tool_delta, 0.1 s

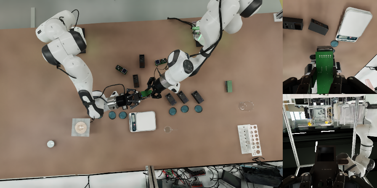R 7 1259 125, 94 -29 21, -22 -1 98, 41. L 45 1210 139, -54 80 -28, 33 -11 -94, 34. Camera 1525, 0 99 11, 100 0 0

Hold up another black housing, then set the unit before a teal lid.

R500500500500500500460 L501500504501501501466
